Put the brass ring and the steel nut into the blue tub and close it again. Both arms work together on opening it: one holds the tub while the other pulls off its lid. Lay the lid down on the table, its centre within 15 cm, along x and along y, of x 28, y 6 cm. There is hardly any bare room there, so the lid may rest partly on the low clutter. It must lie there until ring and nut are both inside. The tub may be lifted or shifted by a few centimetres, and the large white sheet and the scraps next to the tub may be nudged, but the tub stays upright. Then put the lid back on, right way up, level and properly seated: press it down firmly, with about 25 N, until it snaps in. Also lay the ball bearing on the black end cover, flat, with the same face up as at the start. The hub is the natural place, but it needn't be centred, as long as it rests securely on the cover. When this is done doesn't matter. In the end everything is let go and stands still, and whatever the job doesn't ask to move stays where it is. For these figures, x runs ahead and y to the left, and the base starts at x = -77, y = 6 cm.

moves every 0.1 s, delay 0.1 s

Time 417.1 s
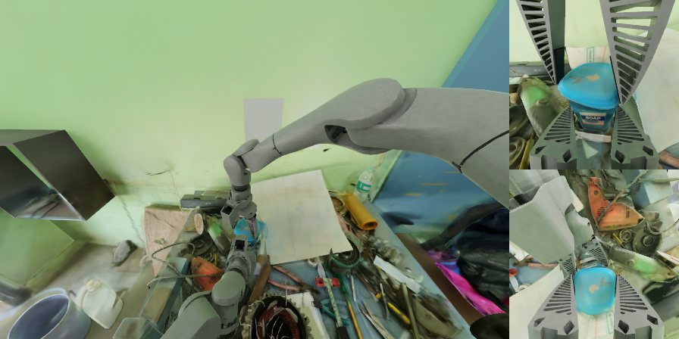C530 R491648360501600502414500550096e559527321 L494666363511553584599500487096e420607237 E500530

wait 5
R502499500 L499500501500500500519
R503497500 L500500501500500500519
R506493500 L500500501500500500517
R508489500
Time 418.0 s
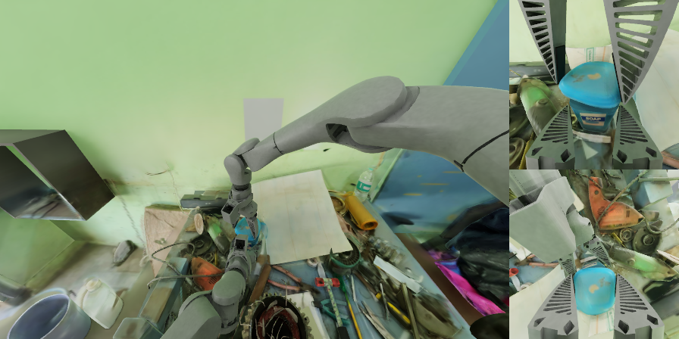C530 R492647360502600502414500551096e559526321 L494665363511553584599500487111e420607237 E500530

R509487500 L499500499
R509486500 L499499498
R509486500 L498495490
R509487500 L497491481
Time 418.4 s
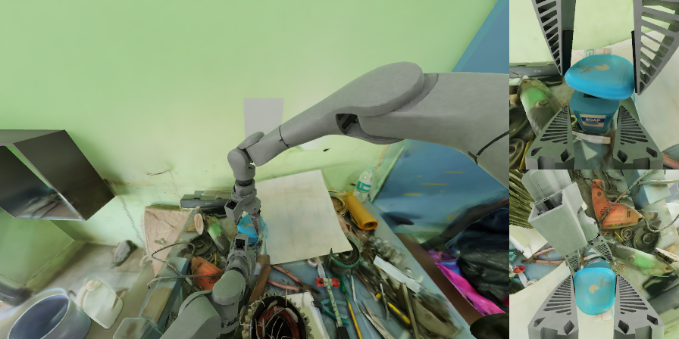C530 R495642360502600502414500551096e563522321 L494664363511553584599500487112e420607236 E500530

R507490499 L496487472
R504493499 L495484467
R502497498 L486481471497504501496
R500499498 L478480477494509502500e469476481
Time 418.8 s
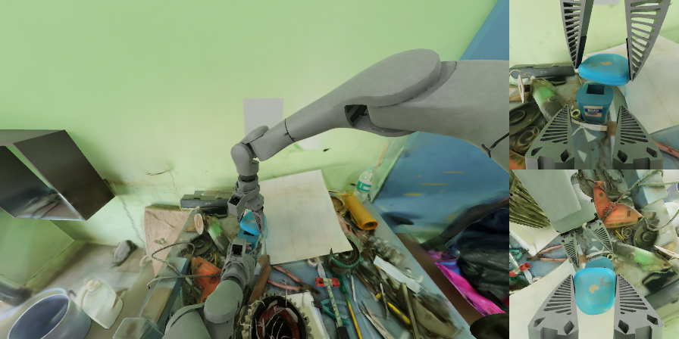C530 R498638361502600502414500551096e565518320 L492658354512553584599500486112e415603230 E500530

R500500498 L468477486490517504484e455464494
L462478489486523505487
R500501497 L461477496486526507481
R500501494500497500490 L466481498486526507489
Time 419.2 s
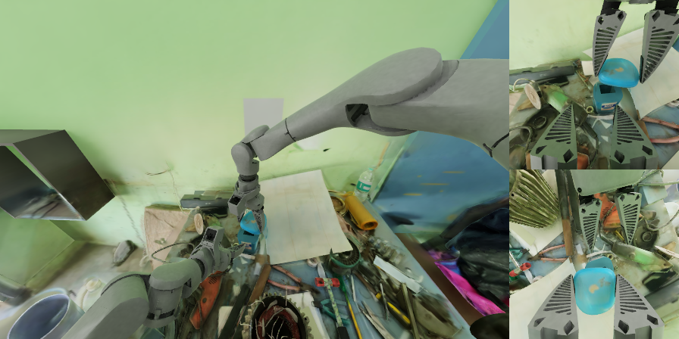C530 R498638360502600502414500551096e565518320 L477648350527566570593500464091e399589231 E500530

R500503486499485500490 L473486505488523510485
R501504480499473500490 L478491510489520512492
R503506474498468500490 L488494516491519513487e482440573
R503506472498468500490 L493494522492518513492e492443576
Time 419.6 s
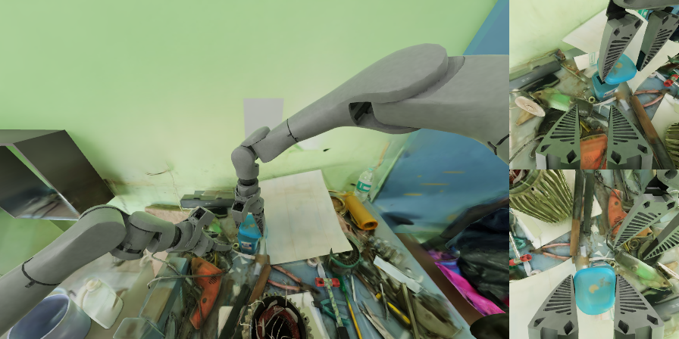C530 R497639354501600502404501528096e566517320 L471646349538581545577500436071e387571251 E500530

R503507472498468500490 L493490530494517514487
R503507471498468500490 L496487534495517514492
R503506471498468500490 L503486533494519513488e520457576
R503506471498468499490 L505485534494519513492e527451574
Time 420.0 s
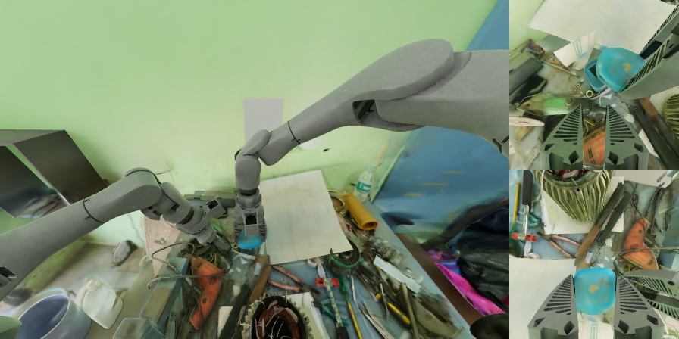C530 R498641344501600500401501483096e567516320 L471650352531592524559501419053e389557278 E500530

R502506470498468499490e498507501 L504486534494520513488e534449571
R502507470498468500490e499510502 L506487533494520513493e542449566
R502514474497473500490 L509493530498512507500e532468543
R501518480497478499490 L511499527502504502500
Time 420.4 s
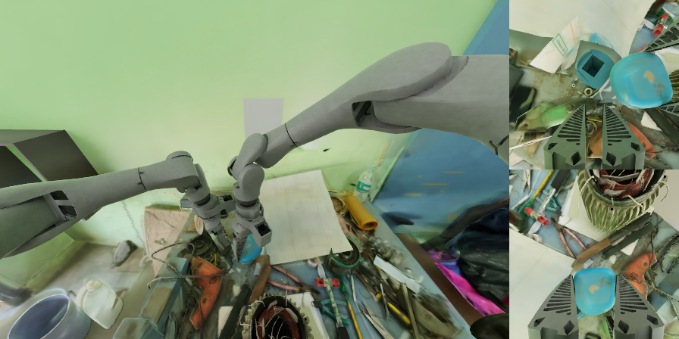C530 R498644335501600500418501443096e566518320 L472652358520598506538498407039e400544301 E500530

R496527492498488499490 L508514511
R494533501498496500490 L506521504
R496536503 L504517501
R498536502 L503512500
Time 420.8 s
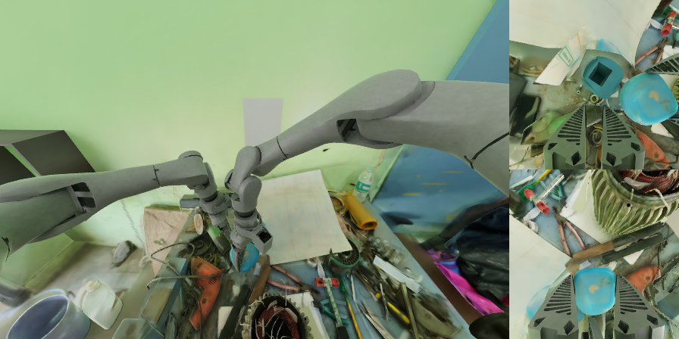C530 R496653334501600499427500431096e562526321 L475656363519598507536500407039e405543306 E500530

R499532500 L502506501
R501528498 L501503501e501493502
R502519497 L500502501e500490502
R501513498 L500497505
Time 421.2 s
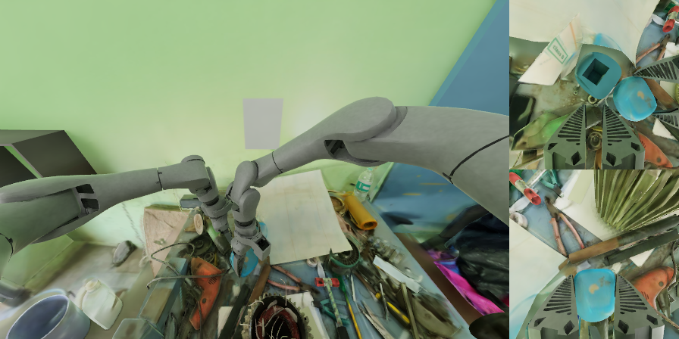C530 R496664334502600498428500431096e560534321 L475659362519598506536499407039e406543307 E500530

R501508500 L500497504
R501505500
R501503500 L499501499
R501502499
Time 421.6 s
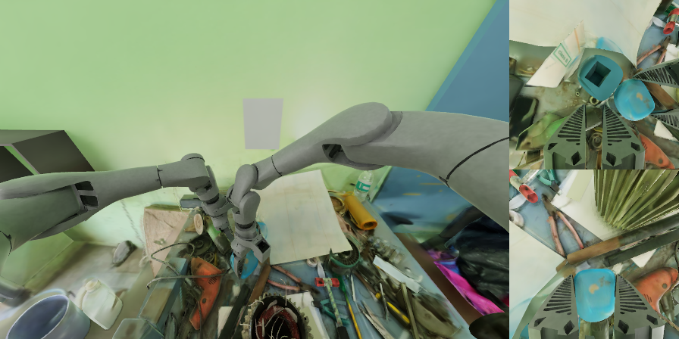C530 R496666334502600498427500431096e559536321 L476658364519598508536500407039e407542307 E500530

R501502499
R501502499e502505500
Re502505500
hold
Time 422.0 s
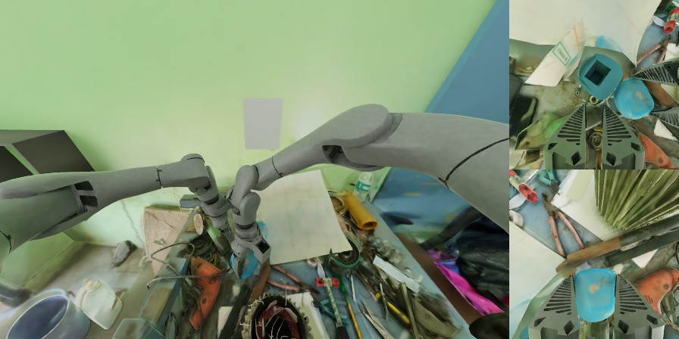C530 R496666334502600498427500431096e560537321 L475658363519598507536500407039e407542307 E500530

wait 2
R500501500
R500502500
R500505500
R500507501
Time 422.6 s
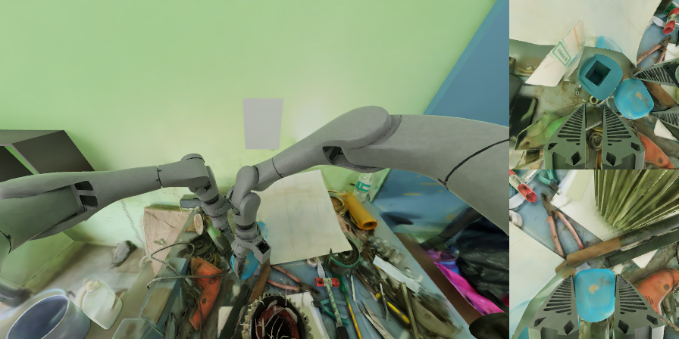C530 R496667334502600498428500431096e560538321 L475658363519598507536500407039e407541307 E500530

R501509500501499500490 L501504500e501493502
R502509500 L501508501500501500500e503494503
R502508500 L504515508501503499500
R503508501 L507525508501504499500
